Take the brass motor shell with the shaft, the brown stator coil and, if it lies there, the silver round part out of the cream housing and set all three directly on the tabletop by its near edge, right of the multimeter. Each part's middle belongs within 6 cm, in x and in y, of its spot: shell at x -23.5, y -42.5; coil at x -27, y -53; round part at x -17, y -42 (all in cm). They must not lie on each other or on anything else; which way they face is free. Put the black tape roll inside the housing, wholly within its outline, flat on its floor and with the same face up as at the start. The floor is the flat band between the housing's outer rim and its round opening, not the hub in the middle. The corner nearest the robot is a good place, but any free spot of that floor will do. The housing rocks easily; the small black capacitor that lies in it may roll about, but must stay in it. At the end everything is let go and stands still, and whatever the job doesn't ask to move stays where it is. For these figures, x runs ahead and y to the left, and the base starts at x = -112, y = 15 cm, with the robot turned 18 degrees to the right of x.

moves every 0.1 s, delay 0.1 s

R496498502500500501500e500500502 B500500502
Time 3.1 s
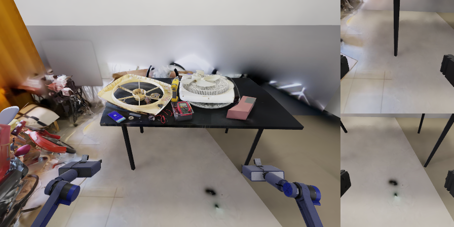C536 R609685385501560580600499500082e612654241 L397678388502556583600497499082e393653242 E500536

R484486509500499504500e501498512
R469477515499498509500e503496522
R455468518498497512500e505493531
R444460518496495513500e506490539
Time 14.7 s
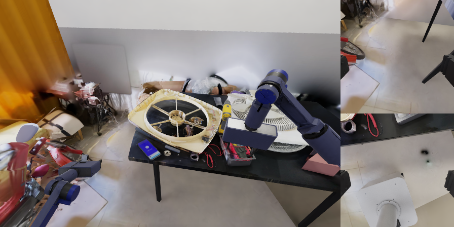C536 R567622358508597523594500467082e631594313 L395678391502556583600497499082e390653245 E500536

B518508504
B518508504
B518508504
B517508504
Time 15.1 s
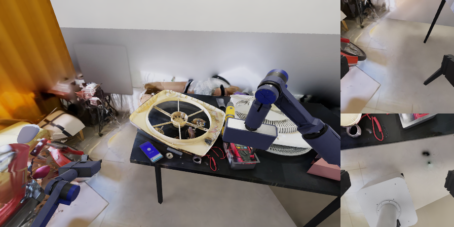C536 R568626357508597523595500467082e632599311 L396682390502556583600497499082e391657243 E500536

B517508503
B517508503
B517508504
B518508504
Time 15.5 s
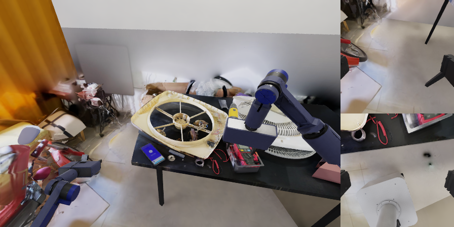C535 R564626357508597523594500467082e628598311 L392682390503556583600497499082e387657244 E500536

B518508504
B518508504
B518508504
B518508504
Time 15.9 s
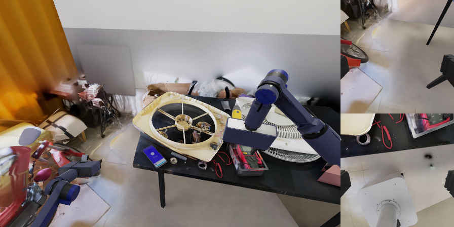C536 R568627358509597523594500467082e631599312 L396683392503556583600497499082e390658245 E500536

B517508504
B517508504
B517508504
B517508504
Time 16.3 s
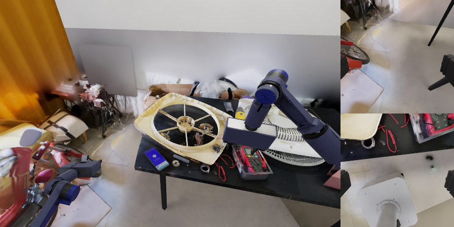C536 R568621358509597523594500467082e631594312 L396677392503556583600497499082e390652245 E500536

B518508504
B518508504
B518508504
B518508504
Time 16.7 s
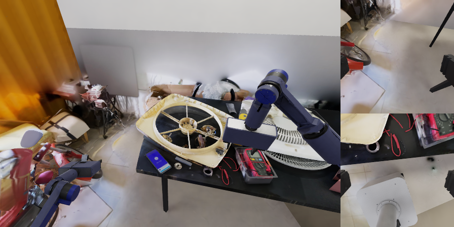C535 R566621359508597523595500468082e630594314 L393677390502556583600497500082e390652244 E500536

B518508503
B517508504
B517508504
B517508504
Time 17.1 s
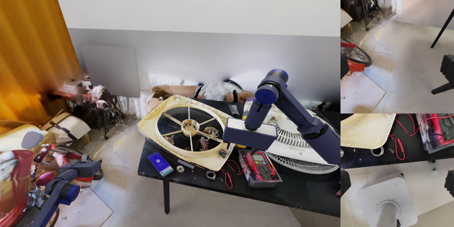C536 R569627357508597523595500467082e632599312 L397683390502556583600497499082e392658244 E500536

B518508504
B518508504
B518508504
B518508504
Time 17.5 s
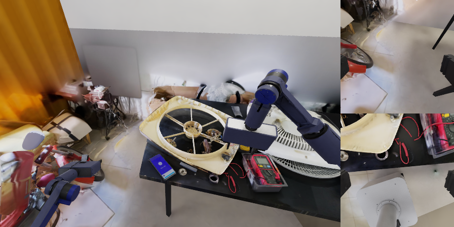C535 R568617359508597523595500468082e632590313 L396673390502556583600497500082e392648244 E500536

B517508504
B517508504
B517508503
B518508504
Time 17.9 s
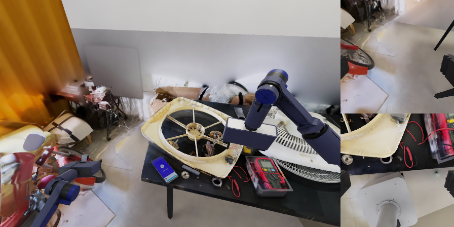C535 R569622359508597523595500468082e633594314 L397678392502556583600497499082e392653245 E500536

B518508504
B518509504
B518509504
B517508504
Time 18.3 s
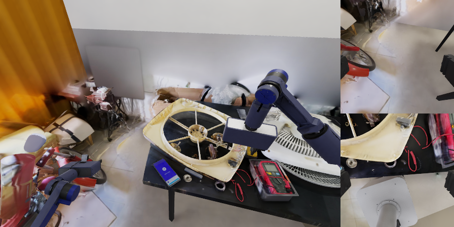C536 R567626355508597523595500469082e631598310 L394682385501556583600497501082e391657238 E500536

B517508504
B517508504
B518508504
B518508504
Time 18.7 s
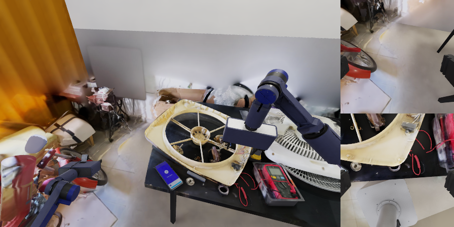C536 R564626359508597523594500467082e628598313 L392682392503556583600497499082e387657246 E500536

B518508504
B518508504
B518508504
B517508504
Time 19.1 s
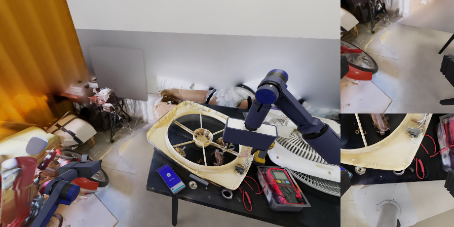C536 R567622359508597523595500469082e631595314 L395678390501556583600497500082e392653243 E500536

B517508504
B517508503
B518508504
B518508504
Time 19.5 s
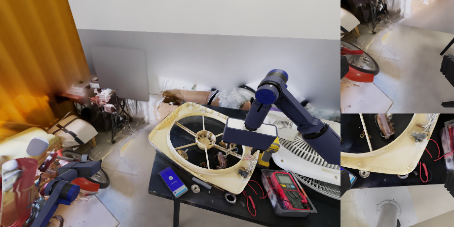C535 R570622360508597523595500468082e634595315 L398678392502556583600497500082e394653245 E500536

B518508504
B518508504
B518508504
B518508504
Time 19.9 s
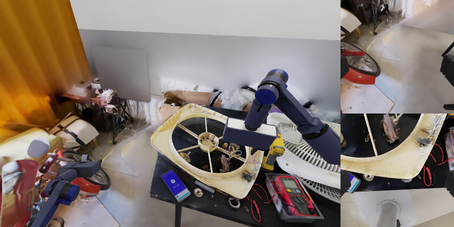C536 R566626360508597523595500468082e630598314 L394682391502556583600497500082e390657245 E500536

B518508504
B517508504
B517508504
B517508504
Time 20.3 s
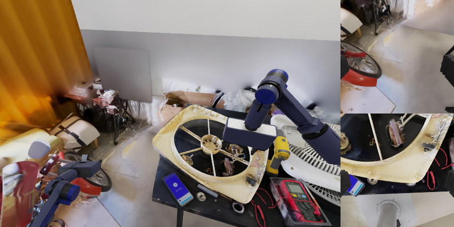C535 R570620357508597523595500468082e634593312 L398676388502556583600497500082e394651242 E500536

B518508504
B518508503
B518508504
B518508504
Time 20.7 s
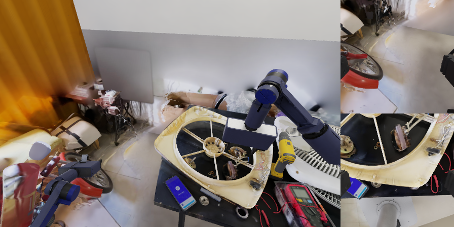C537 R569625361508597523595500468082e632598316 L396681393502556583600497500082e392656247 E500536

B518508504
B518508504
B517508504
B517508504
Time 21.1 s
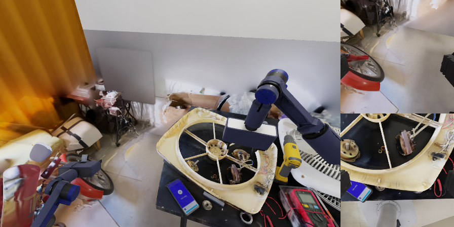C536 R569620360508597523595500468082e632592314 L396676391502556583600497500082e392651245 E500536

B517508504
B518508504
B513506503
B509504502
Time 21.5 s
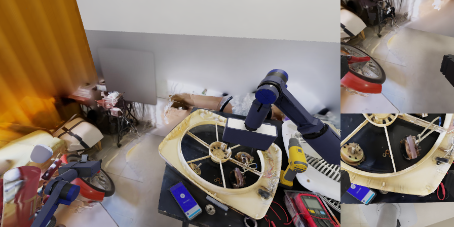C535 R570623361508597523595500469082e634596316 L397679391501556583600497500082e395654244 E500536

hold
hold
hold
hold
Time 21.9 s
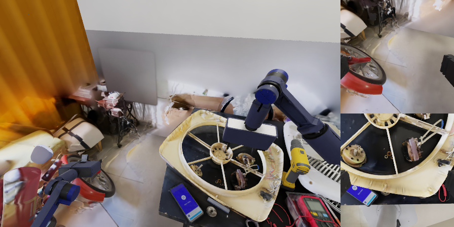C536 R564623361508597523595500468082e628595316 L391679393502556583600497500082e388654246 E497538

E285587
E285587
E330542
E401507
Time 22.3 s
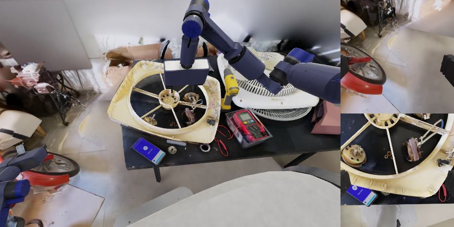C552 R507621372498597525600500508082e583594355 L336677334469556577592497539082e389652197 E474552

E472501
hold
hold
R501504500501500500500e501501500
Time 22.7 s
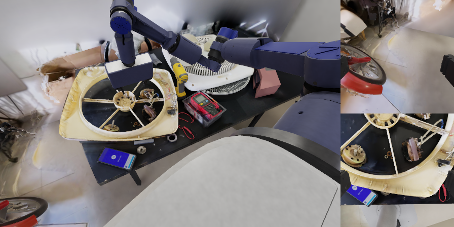C553 R464619370490597523591500541082e541591380 L316675276445556562573497568082e413650166 E457553

R506515499505501499500e504504500
R512528498509503497500e507508499
R518539497512504496500e510511498
R524547494515503497500e514514498
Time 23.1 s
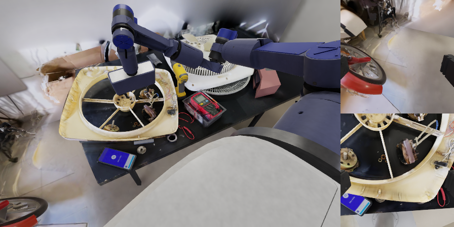C553 R467626370493594533592493538082e544593380 L316675276445556562573497568082e413650166 E457553

R530550490517501499500e518516498
R534550485516499501500e520516497
R537549480515497502500e521515497
R538543475513494504500e521514497
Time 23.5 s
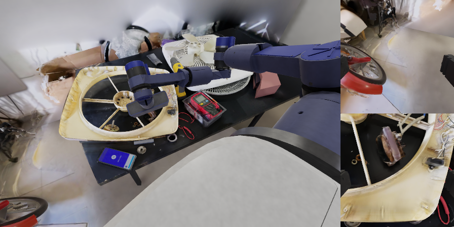C553 R480647365494583555593485533082e551599379 L316675276445556562573497568082e413650166 E457553

R539537469509492506500e522513497
R540532465505491508500e522511498
R538525464502491508500e520508499
R535519465499491507500e516507498
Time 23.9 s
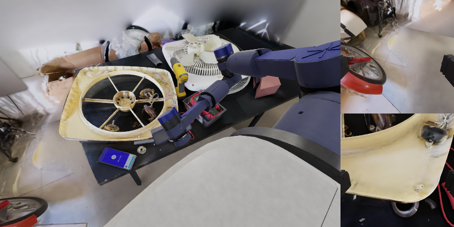C553 R497662352479574563590491542082e560604378 L316675276445556562573497568082e413650166 E457553

R529513470498493505500e513505499
R523508476497495504500e510504499
R513503486498497503500e506502500
R505501495e502500500
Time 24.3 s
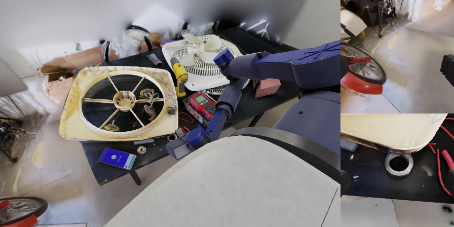C553 R508667340467574558586499550082e565607377 L316675276445556562573497568082e413650166 E457553

hold
hold
hold
hold
R499505502500500500487
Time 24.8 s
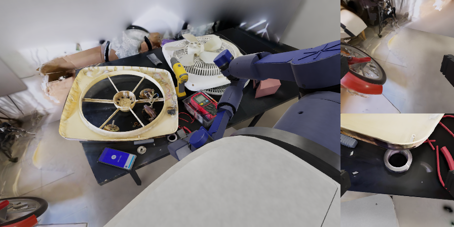C553 R508667339467574558586499550082e565607377 L316675276445556562573497568082e413650166 E457553

R498510504500500500487
R497512505500500500494
R497512506
R497510507
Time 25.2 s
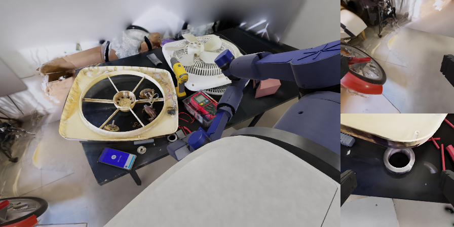C553 R507672341466574558586500551071e567606378 L316675276445556562573497568082e413650166 E457553

R496510507
R496510508
R496510508
R495510508
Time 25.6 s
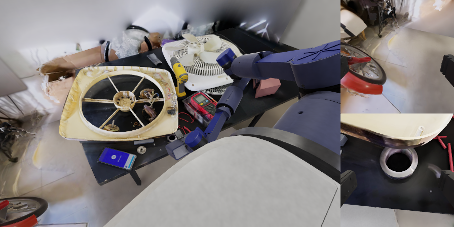C553 R506676344466574558586500551071e568606378 L316675276445556562573497568082e413650166 E457553

R495510508
R496510509
R496510508
R495510508
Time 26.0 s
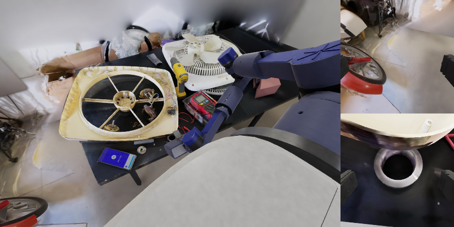C553 R504681347467575558586500551071e570605379 L316675276445556562573497568082e413650166 E457553

R496508506
R498506504
R498505504
R499503502500500499460
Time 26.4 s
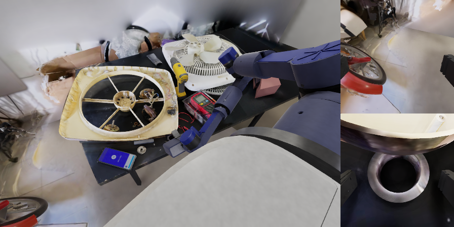C553 R503684349467575558586500551071e570605379 L316675276445556562573497568082e413650166 E457553

R499501501500500499460
R500500500500500500460
R500500500500500500460
R500500501500500500460
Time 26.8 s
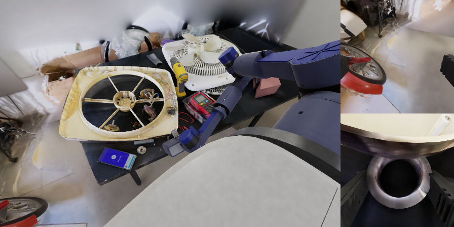C553 R502684350467575558586500550047e570605379 L316675276445556562573497568082e413650166 E457553

R500500500500499500460
R503499495
R505499491
R506499490
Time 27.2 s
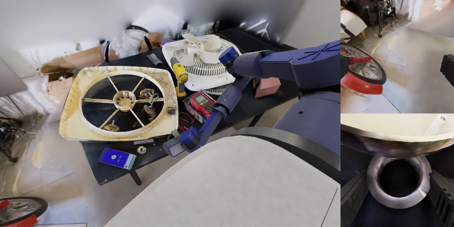C553 R503684349467574558586499551047e570605379 L316675276445556562573497568082e413650166 E457553

R506499489
R506497489
R506496490
R505494492
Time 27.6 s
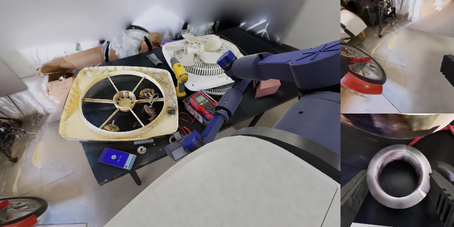C553 R505683345467574558586499551047e569607378 L316675276445556562573497568082e413650166 E457553

R504492493
R502489496
R500487499
R499487500
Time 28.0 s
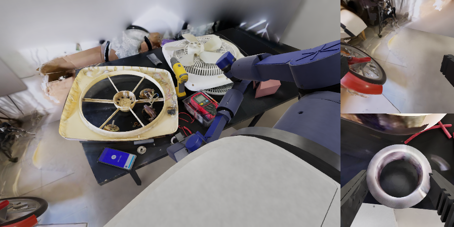C553 R507679342467575558586499551047e568608377 L316675276445556562573497568082e413650166 E457553

R500486500
R500486500
R499487501
R499486501
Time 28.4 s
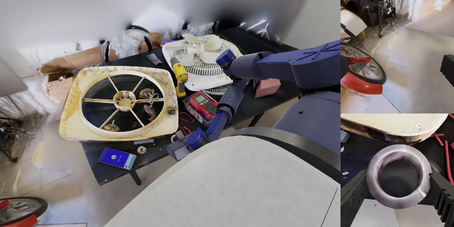C553 R507673342467575557586499551047e568606378 L316675276445556562573497568082e413650166 E457553

R500490500
R500490500
R500487500
R499486500
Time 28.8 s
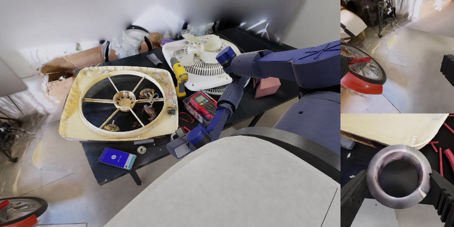C553 R507668342467575557586499551047e567605379 L316675276445556562573497568082e413650166 E457553

R499488500
R500494500
hold
hold
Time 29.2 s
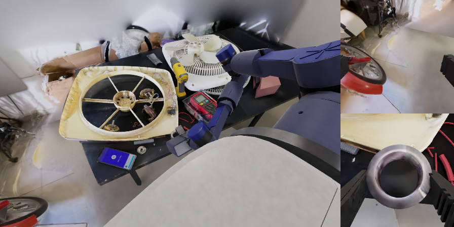C553 R507665342467575557586499551047e566603380 L316675276445556562573497568082e413650166 E457553

hold
R496501505e503496503
R489503517500498503490e510484509
R481502531501496505490e519471516
R478500541501496506490e525464518
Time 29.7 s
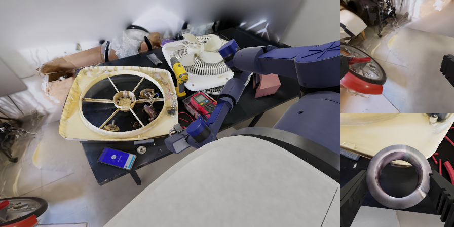C553 R504665346463574556585502553047e569599382 L316675276445556562573497568082e413650166 E457553

R479497544501496506490e527463515
R483495539501497505490e525468511
R490495525501498503490e516480506
R496498509e506492502
